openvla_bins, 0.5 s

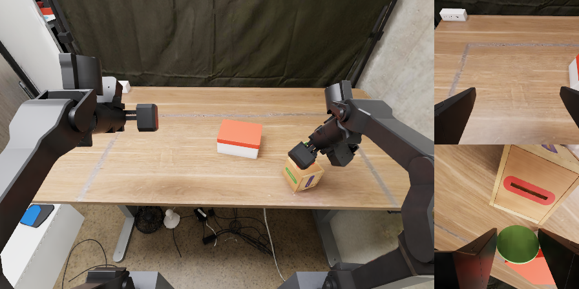R 275 13 638, -8 31 95, -78 58 -25, 39. L -228 -67 533, 0 -14 99, 100 -2 0, 86. Camera 618, -1 -68 -73

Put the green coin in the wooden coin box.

133 138 123 117 136 160 99 128 128 128 128 128 128 255
